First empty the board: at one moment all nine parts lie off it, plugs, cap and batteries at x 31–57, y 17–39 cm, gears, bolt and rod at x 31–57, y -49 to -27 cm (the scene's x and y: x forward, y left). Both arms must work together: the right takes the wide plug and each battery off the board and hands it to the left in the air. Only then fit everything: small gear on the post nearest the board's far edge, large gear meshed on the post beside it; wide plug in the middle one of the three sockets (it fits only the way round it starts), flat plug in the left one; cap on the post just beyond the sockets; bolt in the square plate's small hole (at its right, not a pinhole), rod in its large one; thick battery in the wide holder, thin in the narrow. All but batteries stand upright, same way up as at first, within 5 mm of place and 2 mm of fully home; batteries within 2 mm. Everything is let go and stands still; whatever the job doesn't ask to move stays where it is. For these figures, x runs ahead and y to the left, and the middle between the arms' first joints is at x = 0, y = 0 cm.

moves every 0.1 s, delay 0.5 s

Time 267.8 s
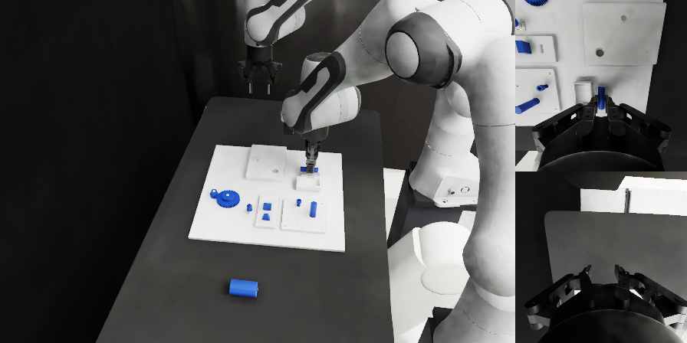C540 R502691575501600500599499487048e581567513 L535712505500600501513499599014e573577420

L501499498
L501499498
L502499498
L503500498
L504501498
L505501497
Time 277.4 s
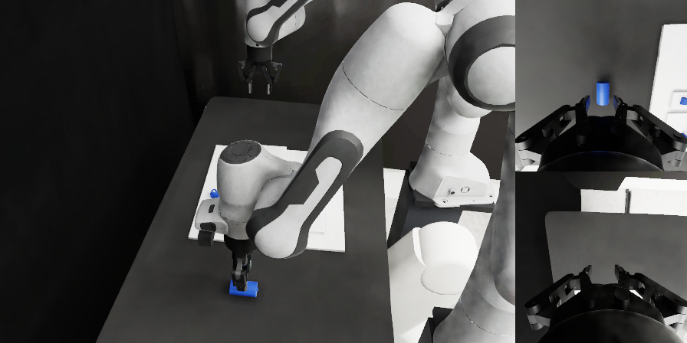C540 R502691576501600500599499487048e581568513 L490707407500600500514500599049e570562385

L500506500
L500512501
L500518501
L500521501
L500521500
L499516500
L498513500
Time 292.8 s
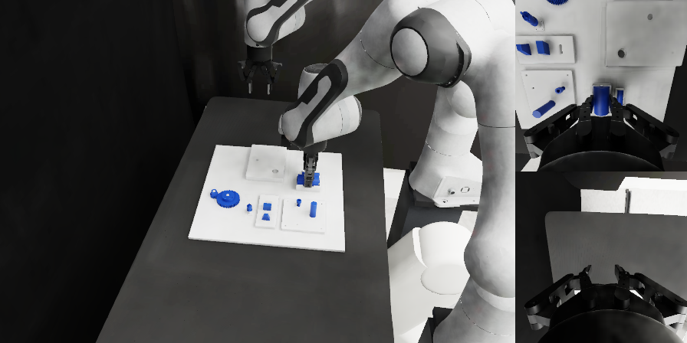C540 R502691576501600500599499487048e581568513 L533715494500600500513500599031e573574417

hold
hold
hold
hold
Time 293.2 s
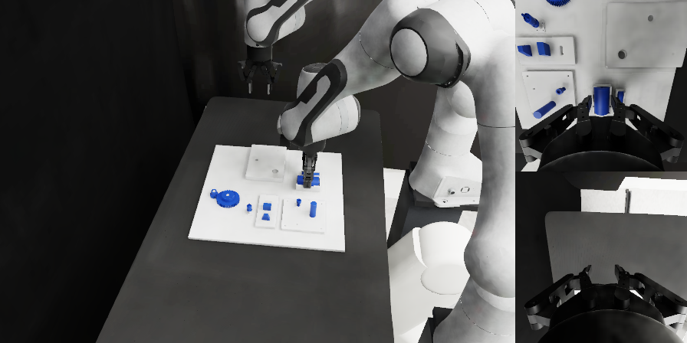C540 R502691576501600500599499487048e581568513 L532715494500600500512500599041e573574417

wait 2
L501490501
L501481501
L501468501
L503457498
L508444490
L512435486498501498500
L515439484498501497500
L517446484498501496500
L519467484498500495500
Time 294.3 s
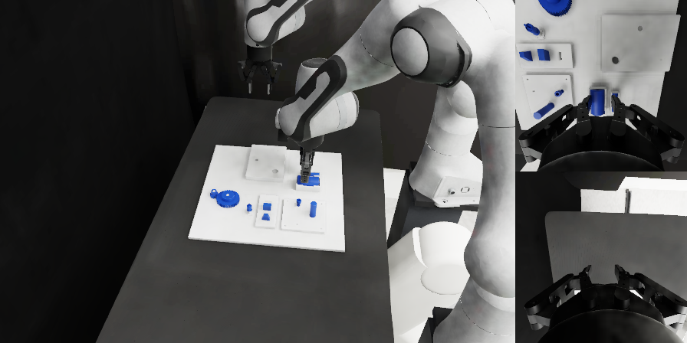C540 R502691576501600500599499487048e581568513 L529709498498600502512498599041e574573415

L519485484498500495500
L518499485498500495500
L518505486498501495500
L518506486498501495500
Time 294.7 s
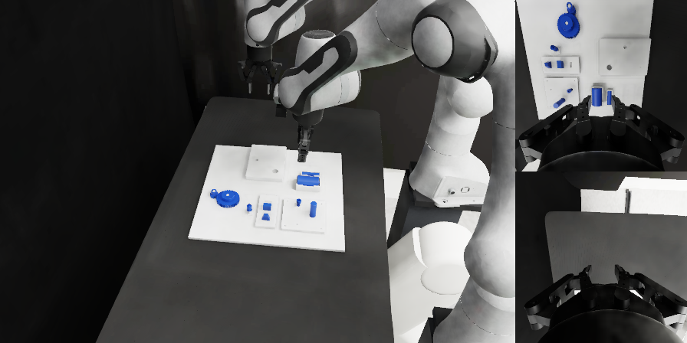C540 R502691576501600500599499487048e581568513 L528691498496600502513498599041e578567409

L518506486498501495500
L515504487498500496500
L510500490
L505497494
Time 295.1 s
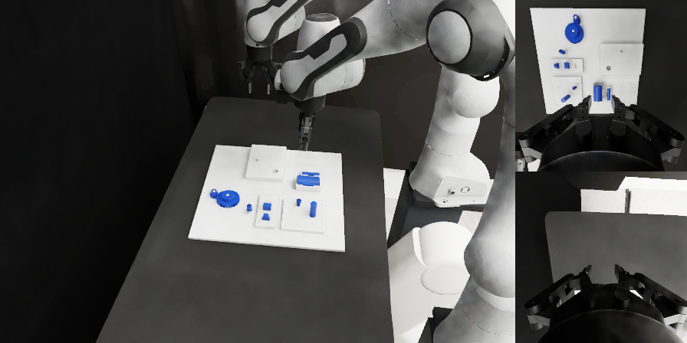C540 R502691576501600500599499487048e581568513 L528685498496600503512498599041e581565406

L502495497
L500496499
L500498500
hold
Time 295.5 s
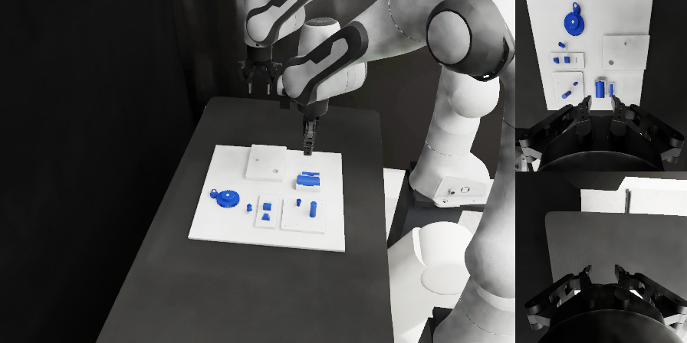C540 R502691576501600500599499487048e581568513 L532688495500600500513500599041e581564405

L500502501
L499502501
L499502501
L499502502
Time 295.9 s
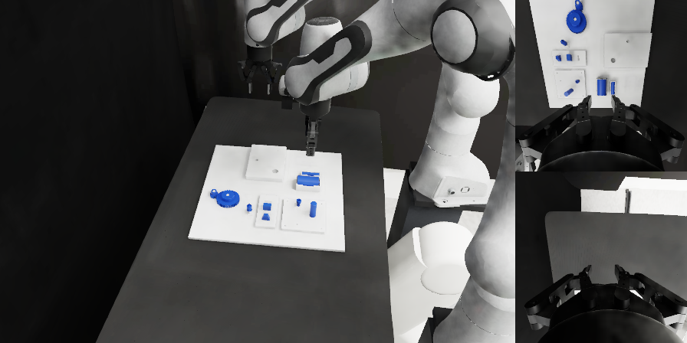C540 R502691576501600500599499487048e581568513 L533686494500600500513500599041e582564404

L499502502
L499502502
L499502502
L499502502
L499502502
L499501502
L499501502
L499501502
L499500502
L499500502
L499499502
L499499502
L499500502
hold
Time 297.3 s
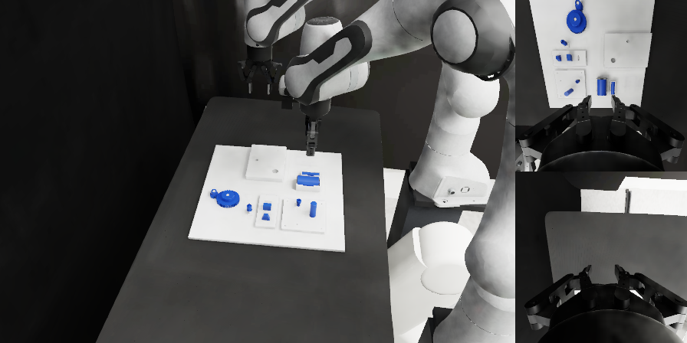C540 R502691576501600500599499487048e581568513 L533687494500600500513500599041e582564404

done
